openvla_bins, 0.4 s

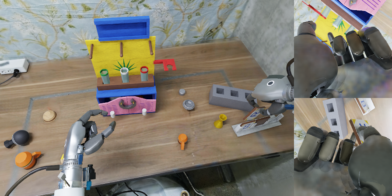R 391 40 666, 31 48 82, 38 73 -57, 6, tips -47 -152 231, -46 -166 231, -22 -139 139, -2 -145 133, 13 -153 127. L -121 68 605, 72 -32 61, -65 -61 45, 32, tips -53 150 218, -54 194 219, -21 150 135, -3 156 125, 14 163 110. Camera 793, 0 -58 -82

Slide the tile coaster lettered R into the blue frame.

93 126 120 115 108 143 0 128 128 128 128 128 128 128 128 128 128 128 128 128 128 128 131 130 124 131 133 130 85 128 128 128 128 128 128 128 128 128 128 128 128 128 128 128
